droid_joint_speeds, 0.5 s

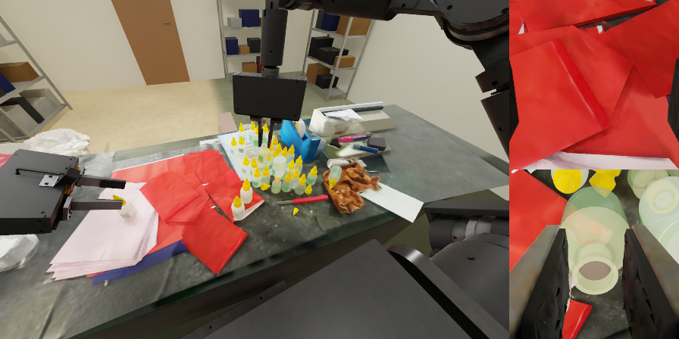R joints 37 90 108 37 -9 97 50, 479 -219 181, -11 9 -99, -62 -78 0, 17. L joints -56 61 79 -98 -30 -62 -65, 478 146 152, -4 -84 -54, -100 5 0, 51. Torso joints 501. Base. Head -25 45. Camera 142 -32 460, 64 -30 -71, -42 -91 0

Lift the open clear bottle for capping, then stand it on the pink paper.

[0.55, 0.11, 0.04, 0.86, 0.22, -0.41, 0.74, 0.87, 0.01, 0.39, -0.40, -0.14, -0.31, 0.32, -0.10, 0.39, 0.000, 0.000, -0.001, 0.006, 0.00, 0.00]
